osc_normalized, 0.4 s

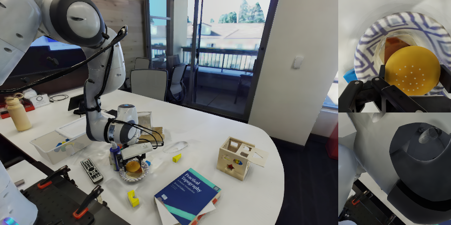R 449 -43 50, -2 1 -100, -85 53 2, 75. Camera -12 -520 669, 78 44 -43, 49 -87 0

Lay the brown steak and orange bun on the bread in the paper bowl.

[-0.001, -0.001, -0.011, 0.000, 0.000, 0.000, 0.19]
